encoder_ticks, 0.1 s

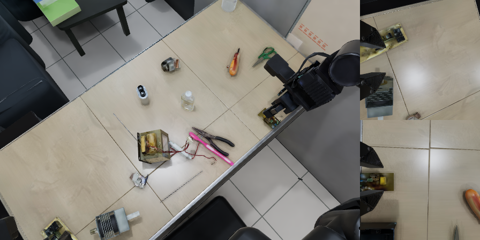R joints 87 -79 -84 -116 -116 70 -29, 291 -451 76, 16 1 -99, 8 -100 0, 39. L joints -41 90 -29 -131 150 61 61, 334 287 189, 31 -10 -94, -28 -96 1, 43. Camera 212 -8 904, 26 -19 -95, -59 -81 0
3038,1153,1088,725,727,2839,1724,39,1579,3074,1717,558,3757,2745,2743,43

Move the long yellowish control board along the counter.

3038,1153,1088,725,727,2839,1724,39,1587,3161,1692,592,3763,2709,2703,41
